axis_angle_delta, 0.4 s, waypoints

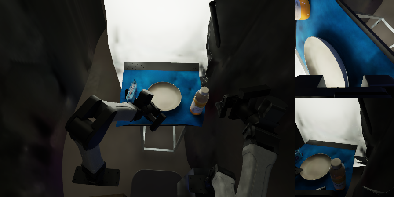R 269 -269 248, 90 25 -36, 26 -97 -1, 74. L 373 36 32, 46 -47 -75, -52 55 -66, 20. Camera -123 27 852, 55 3 -84, 7 -100 1

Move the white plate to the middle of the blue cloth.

right position: 0.0 0.1 0.0; rotation: 0.34 -0.36 0.87 0.3; gripper: 7.4
left position: -2.7 2.7 4.6; rotation: 0.30 0.95 0.11 1.8
